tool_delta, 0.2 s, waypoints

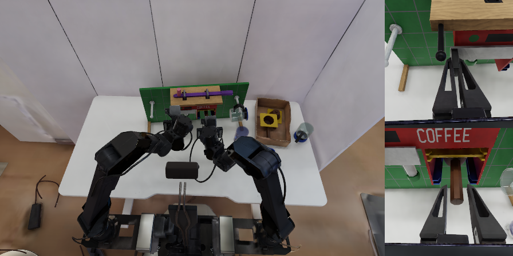R 67 811 589, -6 24 97, 100 0 6, 28. L -69 789 606, -6 34 94, 100 -1 6, 8. Camera 992, 0 82 57, 100 0 0

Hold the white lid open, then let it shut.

R499499490501499499501 L500500500500500500492
